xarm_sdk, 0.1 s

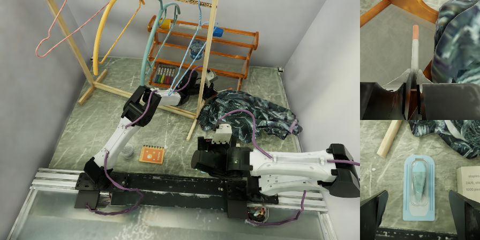R 138 -136 124, 82 8 -56, 10 -100 1, 86. L 497 -170 41, 38 -90 -20, -92 -40 3, 9. Camera -181 -15 841, 52 2 -85, 6 -100 1
right.set_servo_cartesian([138.1, -136.2, 123.6, 179.4, -55.6, 6.0])
right.set_gripper_position(840)
left.set_servo_cartesian([497.4, -170.4, 41.5, 170.4, -78.2, -57.2])
left.set_gripper_position(92)

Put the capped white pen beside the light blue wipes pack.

right.set_servo_cartesian([138.0, -136.0, 123.5, 179.5, -55.6, 5.9])
right.set_gripper_position(850)
left.set_servo_cartesian([497.8, -158.9, 80.6, 176.4, -80.0, -63.6])
left.set_gripper_position(0)
